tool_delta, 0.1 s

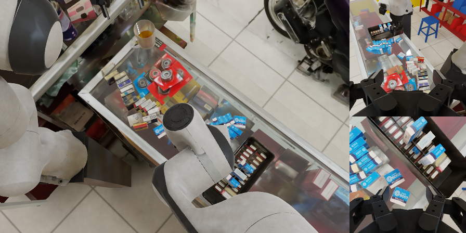R 99 869 101, 28 94 -18, 6 -20 -98, 64. L -134 655 475, 27 63 -73, -94 0 -35, 85. Camera 968, 0 96 27, 100 0 0

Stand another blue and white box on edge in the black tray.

R478491512497521521500 L500500500
